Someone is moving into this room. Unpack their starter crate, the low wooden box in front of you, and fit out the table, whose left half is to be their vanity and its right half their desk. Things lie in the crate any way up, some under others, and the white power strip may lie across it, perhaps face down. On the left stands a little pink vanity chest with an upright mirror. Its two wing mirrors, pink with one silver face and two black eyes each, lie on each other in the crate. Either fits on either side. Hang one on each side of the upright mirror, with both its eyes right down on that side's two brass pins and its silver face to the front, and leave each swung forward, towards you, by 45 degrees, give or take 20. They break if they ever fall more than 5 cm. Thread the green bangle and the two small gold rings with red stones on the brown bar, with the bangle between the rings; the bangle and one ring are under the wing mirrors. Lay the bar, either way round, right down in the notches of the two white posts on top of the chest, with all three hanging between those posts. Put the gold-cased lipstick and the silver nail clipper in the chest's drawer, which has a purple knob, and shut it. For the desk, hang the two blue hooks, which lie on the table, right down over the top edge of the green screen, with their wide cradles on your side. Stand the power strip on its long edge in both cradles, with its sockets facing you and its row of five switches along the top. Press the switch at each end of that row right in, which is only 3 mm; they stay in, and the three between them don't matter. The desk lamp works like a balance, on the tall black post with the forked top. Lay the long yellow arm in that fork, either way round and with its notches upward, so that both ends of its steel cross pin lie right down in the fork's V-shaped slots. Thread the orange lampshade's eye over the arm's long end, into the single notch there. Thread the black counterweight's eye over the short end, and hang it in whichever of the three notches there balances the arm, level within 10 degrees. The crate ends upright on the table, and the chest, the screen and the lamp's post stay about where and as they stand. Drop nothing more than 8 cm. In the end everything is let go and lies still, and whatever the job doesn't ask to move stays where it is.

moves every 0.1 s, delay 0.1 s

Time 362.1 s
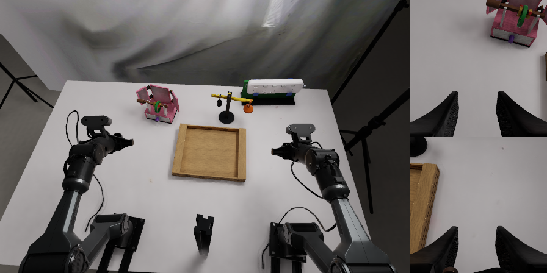C559 R577680346499581558600502500035 L424675353497573568600500505036

L503509487492500499500
L503509487492500499500
L502509488493500498500
L502507491494500499500
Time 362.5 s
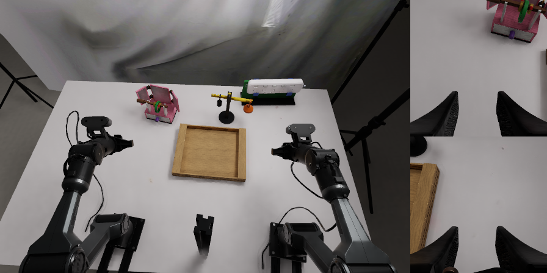C559 R577680346499581558600502500035 L424676352497575566600500505036

L502504494496500499500
L501502497
hold
hold
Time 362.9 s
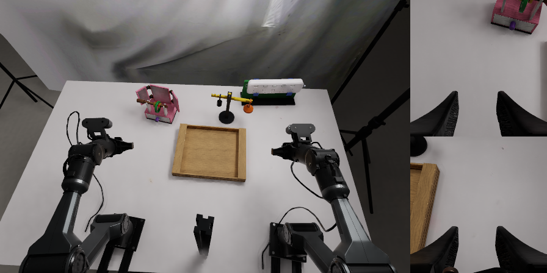C559 R577680346499581558600502500035 L425677350497578562600500504036

hold
hold
hold
hold
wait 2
